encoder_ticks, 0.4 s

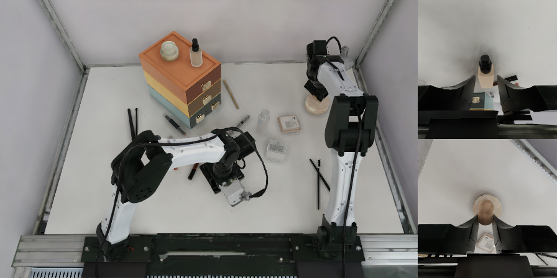R joints 0 134 114 -46 28 48, 528 -367 70, 35 -47 -81, -81 -58 -2, 31. L joints -57 120 83 -53 -4 93, 251 13 24, 6 4 -100, -50 86 0, 55. Camera -173 7 949, 51 3 -86, 0 -100 -3
2043,3576,3348,1520,2364,2598,31,1405,3412,2989,1440,1998,3109,55

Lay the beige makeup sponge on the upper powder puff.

2043,3587,3325,1542,2356,2593,58,1411,3417,2989,1444,2001,3104,54
